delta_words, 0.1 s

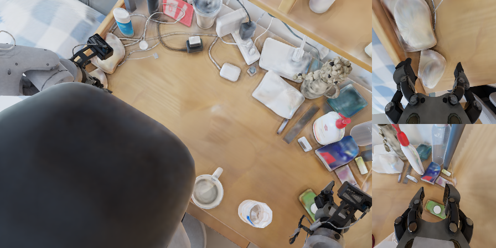R 389 924 -7, 46 52 72, 84 0 -55, 49. L -261 1020 307, 21 95 23, 71 1 -70, 97. Camera 1056, 0 99 17, 100 0 0

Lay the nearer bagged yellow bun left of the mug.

R right 0 tipaway 0 open 1 L right 4 down 4 away 3 tipnear 1 ccw 1 tipleft 1 open 1
